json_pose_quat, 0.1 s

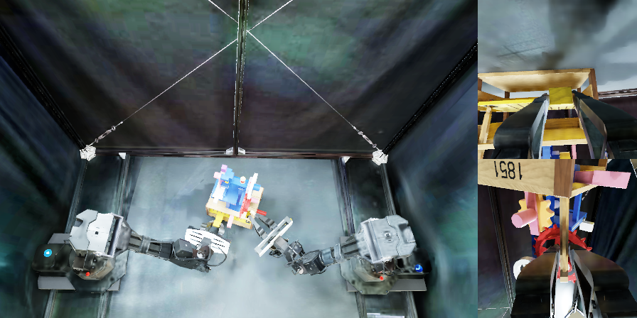R 124 -59 156, 72 69 -7, -70 71 -9, 8. L 124 64 49, 67 -22 -71, 31 95 0, 24. Camera -214 21 1231, 45 -3 -89, 0 -100 3
{"right": {"position": [0.124, -0.059, 0.156], "rotation": [0.644, -0.304, 0.664, 0.228], "gripper": 0.008}, "left": {"position": [0.124, 0.064, 0.049], "rotation": [0.375, 0.143, 0.914, -0.060], "gripper": 0.024}}

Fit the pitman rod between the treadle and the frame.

{"right": {"position": [0.116, -0.058, 0.159], "rotation": [0.663, -0.235, 0.687, 0.183], "gripper": 0.000}, "left": {"position": [0.125, 0.064, 0.049], "gripper": 0.013}}
